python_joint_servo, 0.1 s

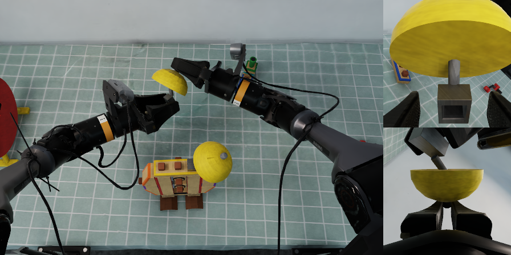R joints 22 106 -61 -52 -57 100, 393 27 264, 43 90 4, -42 16 89, 10. L joints -15 90 -38 61 -56 -74, 328 53 216, 48 -86 -17, -67 -49 56, 49. Camera -7 -3 852, 40 0 -92, 1 -100 0
right.servo_j([0.389, 1.847, -1.059, -0.902, -0.991, 1.744])
right.gripper.move(0.010)
left.servo_j([-0.262, 1.564, -0.657, 1.073, -0.985, -1.295])
left.gripper.move(0.049)

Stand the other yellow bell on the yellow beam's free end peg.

right.gripper.move(0.000)
left.servo_j([-0.245, 1.541, -0.647, 1.076, -1.009, -1.291])
left.gripper.move(0.050)
